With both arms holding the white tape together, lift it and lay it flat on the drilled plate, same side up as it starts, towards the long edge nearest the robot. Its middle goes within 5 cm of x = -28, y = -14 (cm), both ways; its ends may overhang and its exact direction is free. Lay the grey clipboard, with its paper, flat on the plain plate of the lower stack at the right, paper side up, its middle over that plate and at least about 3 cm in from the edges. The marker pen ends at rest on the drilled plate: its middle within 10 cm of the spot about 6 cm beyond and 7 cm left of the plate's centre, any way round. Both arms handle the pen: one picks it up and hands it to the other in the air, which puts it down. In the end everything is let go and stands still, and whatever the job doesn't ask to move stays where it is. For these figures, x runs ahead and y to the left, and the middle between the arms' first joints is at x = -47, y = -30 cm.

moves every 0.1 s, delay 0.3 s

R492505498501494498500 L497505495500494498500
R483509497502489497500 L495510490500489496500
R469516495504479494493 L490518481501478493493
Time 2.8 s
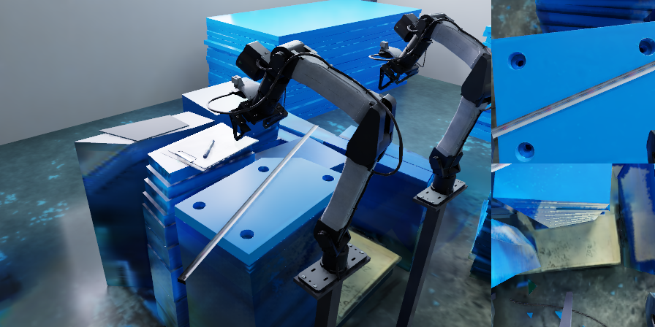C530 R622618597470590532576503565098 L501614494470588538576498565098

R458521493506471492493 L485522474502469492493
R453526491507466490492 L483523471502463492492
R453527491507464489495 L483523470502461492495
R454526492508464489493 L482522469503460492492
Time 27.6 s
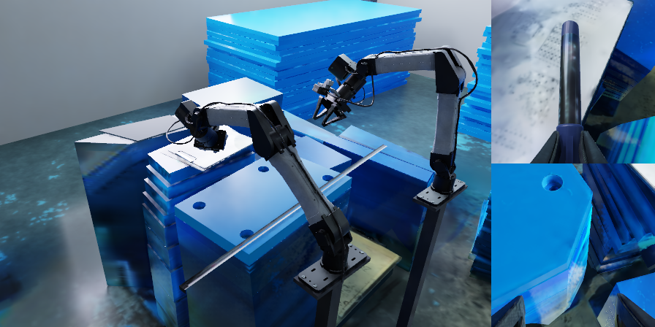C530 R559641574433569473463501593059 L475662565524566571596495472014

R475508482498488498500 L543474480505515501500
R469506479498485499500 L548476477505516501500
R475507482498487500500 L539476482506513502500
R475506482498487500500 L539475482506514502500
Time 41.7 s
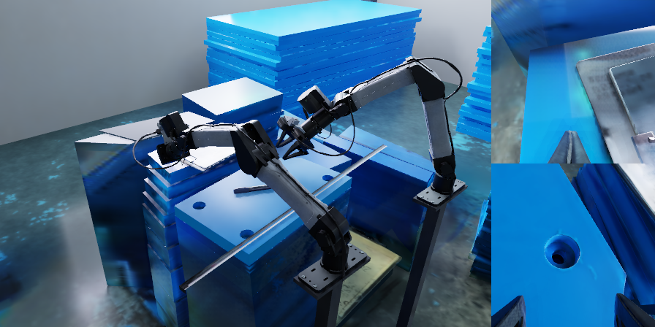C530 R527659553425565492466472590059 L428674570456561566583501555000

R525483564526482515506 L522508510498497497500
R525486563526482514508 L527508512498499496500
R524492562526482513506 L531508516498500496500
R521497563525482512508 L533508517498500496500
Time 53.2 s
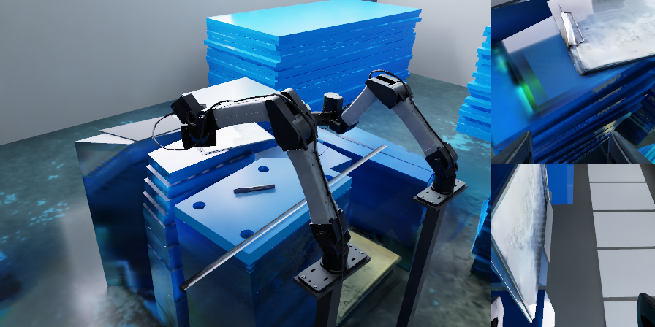C530 R534660622400499495502400498087 L460646547488557581599499515049

R504506501
R504506501
R504505501
R503504501
R501502500
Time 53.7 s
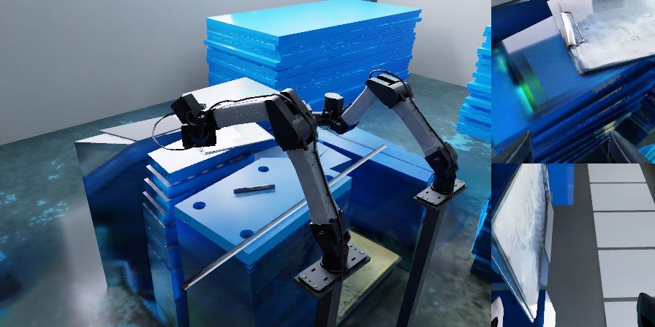C530 R535660622400499494501400499087 L460646547488557581599499515049

hold
hold
hold
R500505500
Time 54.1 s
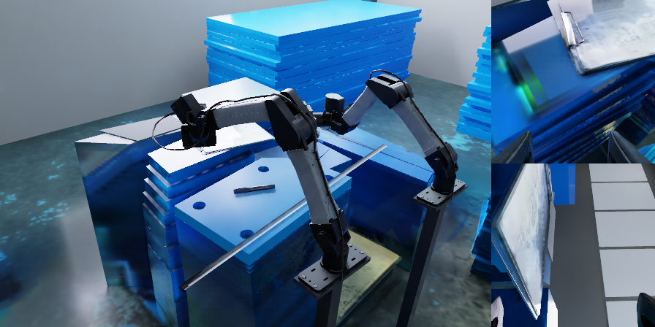C530 R536661622400499494501400499087 L460646547488557581599499515049

R500509499499501500500
R500518499499502500500
R500528499498503499500
R499537499497504498500
R498548499495505497500
R493552499494507496500
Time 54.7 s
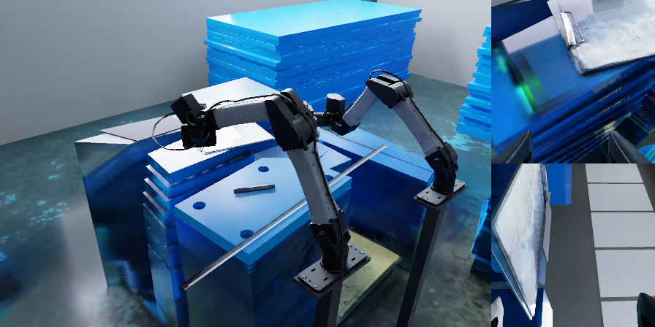C530 R536660621400497494504400497087 L460646547488557581599499515049

R488549497494508495500
R481538495495508496500
R477530494496508497500
R475527495497509497500
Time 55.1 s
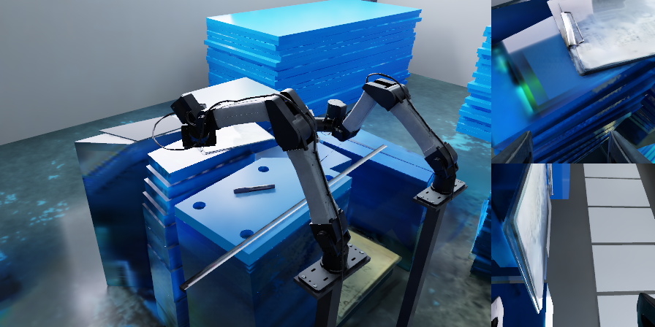C530 R537666622400496498504400496087 L460646547488557581599499515049

R474524498498509498500
R473521500498510498500
R473520501498510498500
R480520502499508498500
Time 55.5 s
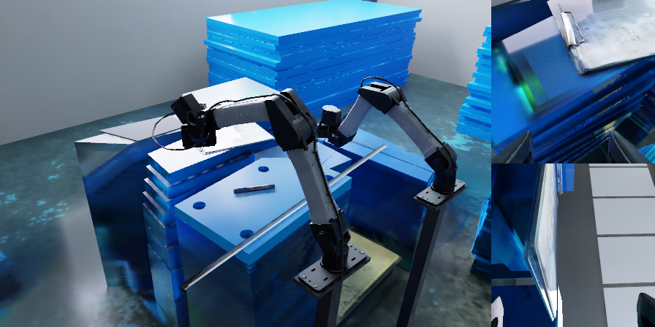C530 R531670618400497504503400498087 L460646547488557581599499515049

R482520502499507498500
R483521502499507497500
R482521501499507497500
R484520500499505498500
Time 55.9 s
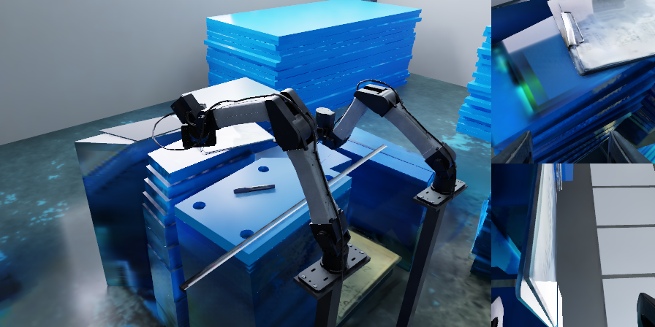C530 R525670617401496510503400498087 L460646547488557581599499515049

R486521500499504498500
R487522501499504497500
R486522500499505497500
R484520498499504497500
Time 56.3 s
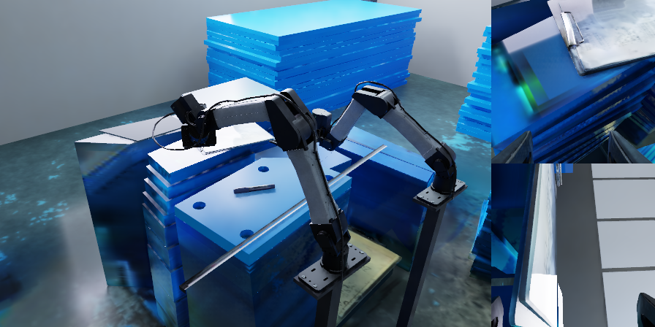C530 R521670617401496514504400499087 L460646547488557581599499515049

R484521497499504497500
R487521499499503497500
R491521501500503497500
R493521501500503497500
